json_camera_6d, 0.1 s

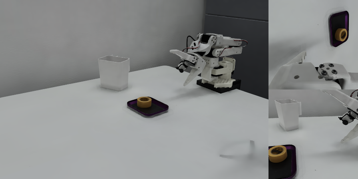R 151 -28 883, -48 88 -1, -74 -42 -52, 113. Camera 340, 0 -94 -35
{"arm": {"position": [0.151, -0.028, 0.883], "rotation": [0.464, 0.245, -0.851, -0.742, -0.417, -0.525], "gripper": 0.113}}

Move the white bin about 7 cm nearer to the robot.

{"arm": {"position": [0.128, -0.041, 0.889], "rotation": [0.331, 0.239, -0.913, -0.806, -0.432, -0.405], "gripper": 0.093}}
